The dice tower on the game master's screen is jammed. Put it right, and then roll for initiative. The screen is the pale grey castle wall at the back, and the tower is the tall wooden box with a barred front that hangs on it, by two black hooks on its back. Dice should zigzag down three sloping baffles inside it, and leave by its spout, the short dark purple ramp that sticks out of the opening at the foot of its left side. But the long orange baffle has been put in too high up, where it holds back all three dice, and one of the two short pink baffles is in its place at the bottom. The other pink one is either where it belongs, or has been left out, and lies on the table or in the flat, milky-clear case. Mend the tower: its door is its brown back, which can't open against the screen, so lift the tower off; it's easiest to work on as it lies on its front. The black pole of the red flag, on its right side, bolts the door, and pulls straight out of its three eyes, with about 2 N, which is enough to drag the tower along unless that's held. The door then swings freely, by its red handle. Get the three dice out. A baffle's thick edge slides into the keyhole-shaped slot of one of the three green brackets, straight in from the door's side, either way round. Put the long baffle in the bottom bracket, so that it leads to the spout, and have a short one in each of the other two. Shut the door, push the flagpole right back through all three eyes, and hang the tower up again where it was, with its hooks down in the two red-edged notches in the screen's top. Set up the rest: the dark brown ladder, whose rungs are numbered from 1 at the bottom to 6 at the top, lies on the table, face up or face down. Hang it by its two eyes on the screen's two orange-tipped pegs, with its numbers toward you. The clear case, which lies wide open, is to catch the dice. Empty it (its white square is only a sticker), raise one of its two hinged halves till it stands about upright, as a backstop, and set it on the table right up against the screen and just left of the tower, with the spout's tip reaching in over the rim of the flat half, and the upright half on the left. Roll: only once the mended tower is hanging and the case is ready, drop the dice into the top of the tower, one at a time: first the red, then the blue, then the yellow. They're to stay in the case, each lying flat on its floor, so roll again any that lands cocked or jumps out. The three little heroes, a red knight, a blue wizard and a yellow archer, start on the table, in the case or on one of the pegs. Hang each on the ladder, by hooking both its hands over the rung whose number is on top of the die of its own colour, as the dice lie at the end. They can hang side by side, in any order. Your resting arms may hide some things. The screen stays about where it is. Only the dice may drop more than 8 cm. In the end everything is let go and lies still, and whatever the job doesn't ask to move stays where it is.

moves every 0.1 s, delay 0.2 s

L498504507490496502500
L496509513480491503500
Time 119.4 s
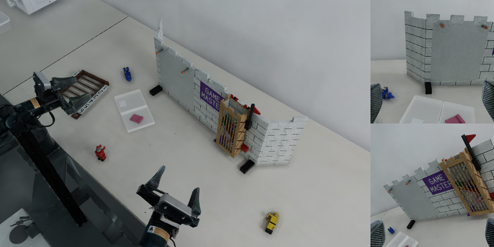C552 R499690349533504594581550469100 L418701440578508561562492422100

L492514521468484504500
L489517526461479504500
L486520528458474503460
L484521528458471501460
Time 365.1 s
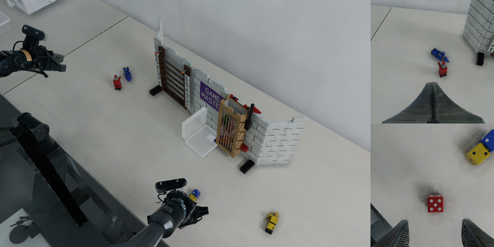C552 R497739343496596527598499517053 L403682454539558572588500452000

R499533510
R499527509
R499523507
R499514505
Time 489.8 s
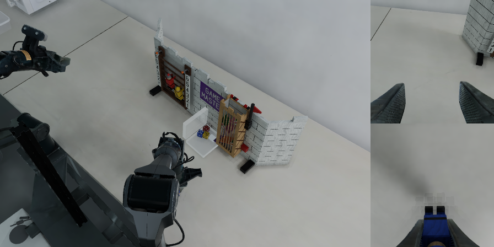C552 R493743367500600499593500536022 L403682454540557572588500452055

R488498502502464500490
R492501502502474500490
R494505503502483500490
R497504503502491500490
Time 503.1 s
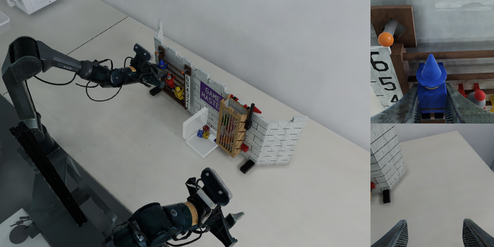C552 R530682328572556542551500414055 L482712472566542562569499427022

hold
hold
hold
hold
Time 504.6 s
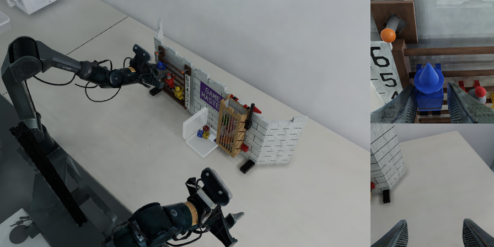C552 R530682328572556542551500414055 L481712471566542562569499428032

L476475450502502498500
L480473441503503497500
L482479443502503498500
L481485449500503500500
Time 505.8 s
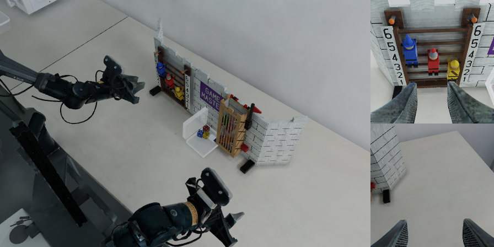C552 R530682328572556542551500414055 L465699443567540563569499427032

L501500496
L501500498
hold
hold
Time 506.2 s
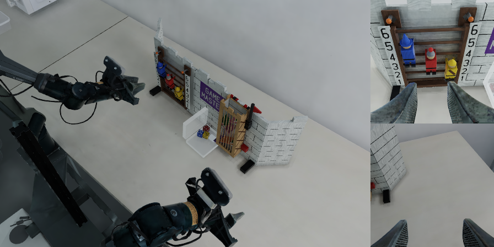C552 R530682328572556542551500414055 L465699442568540562568499426032

hold
hold
hold
hold
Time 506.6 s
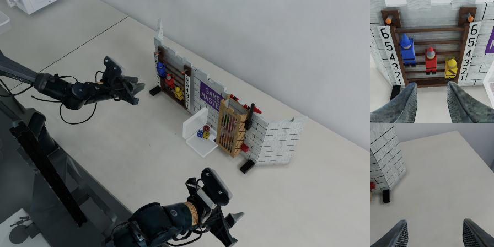C552 R530682328572556542551500414055 L465699442568540562568499426032

hold
hold
hold
hold
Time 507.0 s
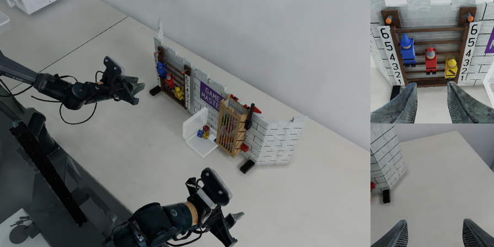C552 R530682328572556542551500414055 L465699442568540562568499426032

hold
hold
hold
hold
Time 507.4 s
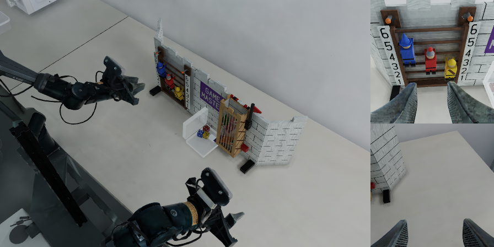C552 R530682328572556542551500414055 L465699442568540562567499426032

done
